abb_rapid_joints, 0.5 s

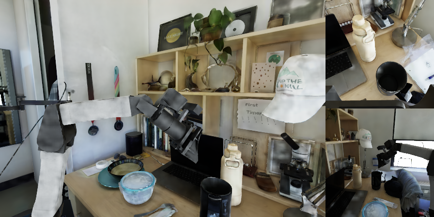R joints -32 103 109 -46 -9 -8, 413 -233 280, 73 -27 -63, -34 -94 1, 50. Camera 9 -559 517, 65 75 -13, 76 -65 -1
MoveAbsJ [-32.0,103.0,108.7,-45.8,-9.3,-8.0], vmax, fine, tool0;
g_MoveTo 50.1;

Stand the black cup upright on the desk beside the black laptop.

MoveAbsJ [-32.5,104.2,109.1,-47.5,-10.2,-8.5], vmax, fine, tool0;
